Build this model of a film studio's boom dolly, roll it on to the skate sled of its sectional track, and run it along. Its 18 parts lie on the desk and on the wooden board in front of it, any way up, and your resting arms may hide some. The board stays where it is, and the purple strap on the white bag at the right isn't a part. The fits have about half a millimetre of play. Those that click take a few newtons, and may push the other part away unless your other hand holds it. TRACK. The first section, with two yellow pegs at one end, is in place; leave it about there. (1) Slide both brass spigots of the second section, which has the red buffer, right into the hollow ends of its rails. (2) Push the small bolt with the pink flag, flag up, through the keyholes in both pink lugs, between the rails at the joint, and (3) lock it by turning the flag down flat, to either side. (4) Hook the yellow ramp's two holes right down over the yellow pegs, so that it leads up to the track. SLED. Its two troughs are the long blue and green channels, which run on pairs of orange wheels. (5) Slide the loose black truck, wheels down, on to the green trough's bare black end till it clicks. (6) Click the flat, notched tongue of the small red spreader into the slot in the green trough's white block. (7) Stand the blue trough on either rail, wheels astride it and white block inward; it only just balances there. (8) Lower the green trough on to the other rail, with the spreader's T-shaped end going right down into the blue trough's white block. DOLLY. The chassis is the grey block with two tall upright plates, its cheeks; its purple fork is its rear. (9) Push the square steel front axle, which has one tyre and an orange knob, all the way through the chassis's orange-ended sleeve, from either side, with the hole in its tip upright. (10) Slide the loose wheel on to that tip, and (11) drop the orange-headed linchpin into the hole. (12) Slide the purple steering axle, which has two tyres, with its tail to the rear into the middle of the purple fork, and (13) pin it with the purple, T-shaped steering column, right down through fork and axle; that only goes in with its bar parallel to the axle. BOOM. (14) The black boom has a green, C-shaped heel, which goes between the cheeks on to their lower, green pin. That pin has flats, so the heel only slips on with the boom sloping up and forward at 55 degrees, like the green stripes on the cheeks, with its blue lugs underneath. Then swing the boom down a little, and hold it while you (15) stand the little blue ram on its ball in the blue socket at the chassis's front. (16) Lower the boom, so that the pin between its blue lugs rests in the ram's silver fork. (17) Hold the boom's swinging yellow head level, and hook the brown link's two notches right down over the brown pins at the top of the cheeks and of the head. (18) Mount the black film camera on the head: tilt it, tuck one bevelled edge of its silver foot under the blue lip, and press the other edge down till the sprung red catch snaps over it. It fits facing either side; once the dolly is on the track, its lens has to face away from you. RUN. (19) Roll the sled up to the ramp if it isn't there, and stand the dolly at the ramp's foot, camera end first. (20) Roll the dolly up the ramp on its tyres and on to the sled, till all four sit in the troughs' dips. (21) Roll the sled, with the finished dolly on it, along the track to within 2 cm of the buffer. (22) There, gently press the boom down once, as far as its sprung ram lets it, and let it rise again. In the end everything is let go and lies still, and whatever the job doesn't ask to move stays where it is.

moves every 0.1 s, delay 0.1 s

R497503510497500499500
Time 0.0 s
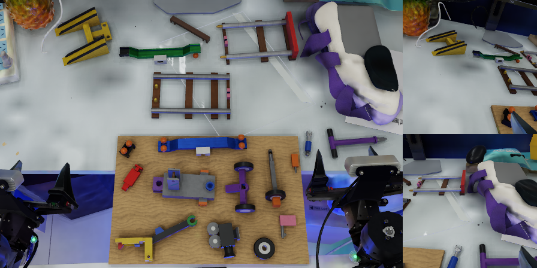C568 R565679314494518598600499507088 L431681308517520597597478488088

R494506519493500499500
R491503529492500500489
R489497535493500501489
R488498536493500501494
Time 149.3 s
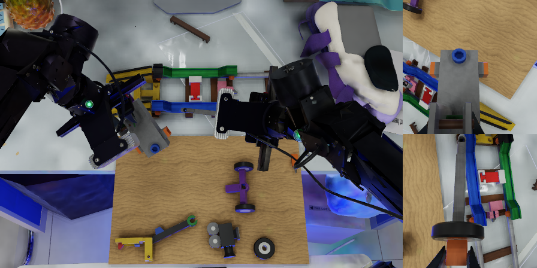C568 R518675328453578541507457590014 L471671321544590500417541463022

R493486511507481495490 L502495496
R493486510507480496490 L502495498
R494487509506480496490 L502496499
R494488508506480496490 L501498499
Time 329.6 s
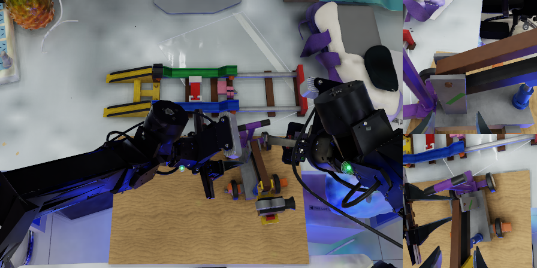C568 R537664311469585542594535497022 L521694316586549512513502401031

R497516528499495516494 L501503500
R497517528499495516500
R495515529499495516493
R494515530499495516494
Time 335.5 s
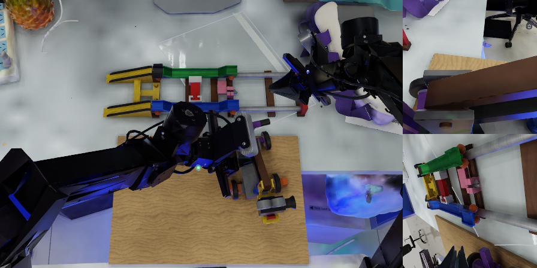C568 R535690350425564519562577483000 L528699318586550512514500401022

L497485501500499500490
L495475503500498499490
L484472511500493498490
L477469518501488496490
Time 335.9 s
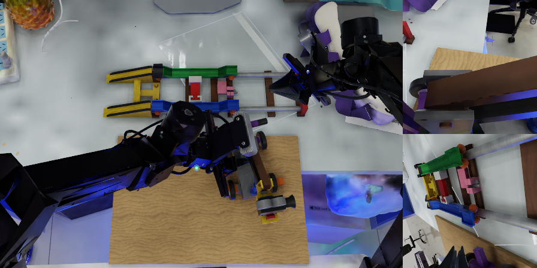C568 R535690350425564519562577483000 L525697318583554515518501402022

L483475515500491495490
L482479516500490495490
L478479515500488495490
L481478515501489495490
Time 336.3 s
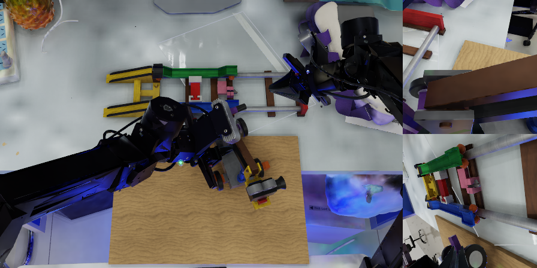C568 R535690350425564519562577483000 L516694323579555527532501405022

L480476518502488494490
L476478517501487494490
L481479516502489494490
L480478518502488494490
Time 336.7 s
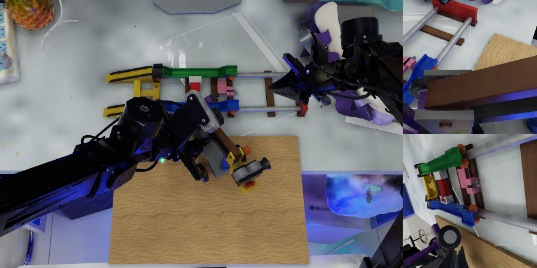C568 R535690350425564519562577483000 L505691328573555540548501412022

L476478518502487494490
L480479516502489494490
L478481517503488495490
L474482517502487495490
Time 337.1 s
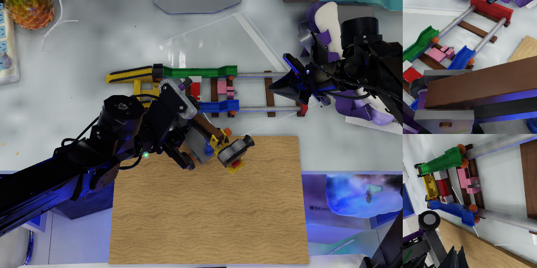C568 R535690350425564519562577483000 L495689333566554552562501421022

L479481516502488495490
L477481518503487495490
L474483517503487495490
L478484516503489495490
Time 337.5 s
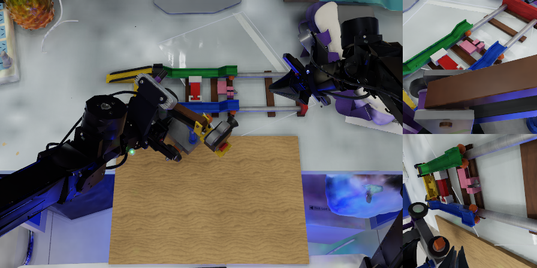C568 R535690350425564519562577483000 L484688337556555562574501432022

L476484518503488495490
L474485518503487495490
L478485516504488495490
R497503499 L476486517504488495490
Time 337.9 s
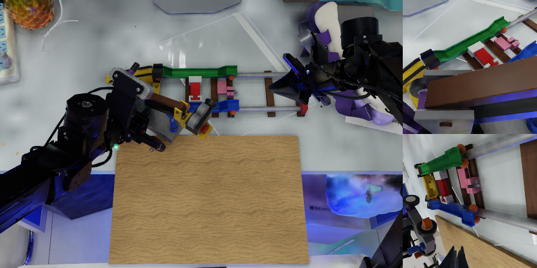C568 R535690350425564519562577483000 L473688341545555570584502446022

R494506498 L473486519504487495490
R495506498 L478484518505489495490
R492510497 L476485519505488495490
R488515497 L474488519505488495490
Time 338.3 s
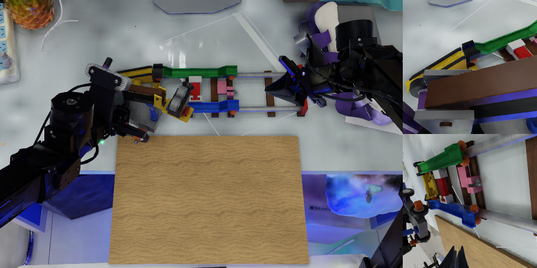C568 R533691349425564519561577483000 L462689344533556576591502459022

R489514497 L478487518505489495490
R490513498 L476489519506489496490
R490514498 L474492520505489496490
R491513498 L477492518505490496490
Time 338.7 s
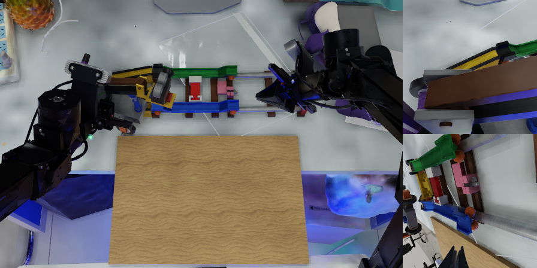C568 R529696348425564518561577483000 L452691348522556580596502472022

R493511499 L476493519506490496490
R495512501 L475494521506490496490
R496511500 L479493519506491496490
R497509500 L481494517506492496490
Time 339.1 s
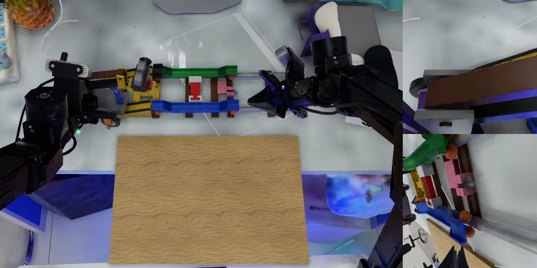C568 R525700347425564518561577483000 L441695352511557582599502485022

R498508500 L485493517507494496490
R498508500 L486494516507495496490
R498507500 L488492515506495497490
R499506500 L491489514506496497490
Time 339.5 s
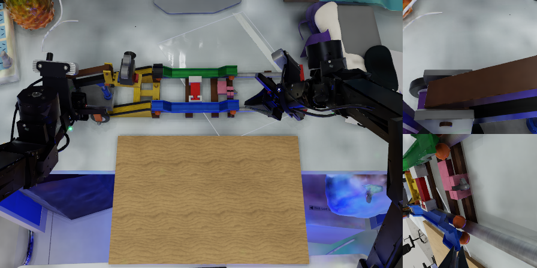C568 R524702347425564518561577483000 L434698354504556583600502493022

R499506500 L493489513507497497490
R500505500 L494487514507497497490
R500504499 L494487513507498497490
R500504499 L494489512506498497490
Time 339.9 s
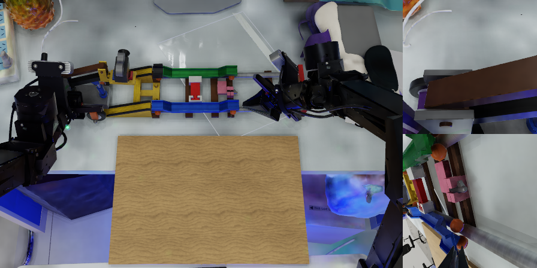C568 R523704347425564518561577483000 L432700355502556583600502496022

R500505499 L494490511506498497490
R500504500 L495491510505498497490
R501503500 L498490509505499498490
R501503500 L500490508504500498490
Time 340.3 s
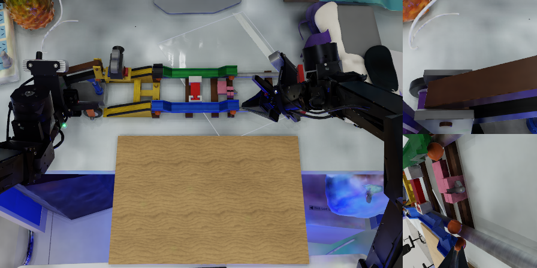C568 R523704347425564518561577483000 L429700357500554584600502499022

R501502500 L500490507504500498490
R501502500 L500490507504500498490
L500490506504500498490
L501490506504500498490
